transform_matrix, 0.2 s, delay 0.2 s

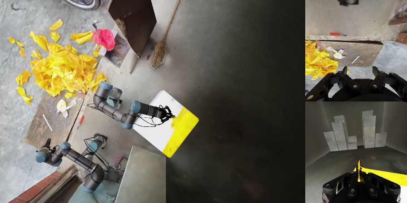R -631 -382 985, -93 -10 -37, -6 99 -12, 5. L 375 314 612, 46 2 -89, -2 100 1, 87. Camera -464 -387 2109, 1 -4 -100, -94 -35 0
right matrix: -0.375 -0.057 -0.925 -0.631 0.090 0.991 -0.097 -0.382 0.922 -0.120 -0.367 0.985; gripper: 0.005
left matrix: -0.889 -0.023 0.456 0.375 -0.015 1.000 0.022 0.314 -0.457 0.013 -0.890 0.612; gripper: 0.087

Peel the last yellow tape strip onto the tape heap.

right matrix: -0.309 -0.201 -0.930 -0.560 -0.046 0.979 -0.197 -0.488 0.950 -0.018 -0.312 1.041; gripper: 0.000
left gripper: 0.088
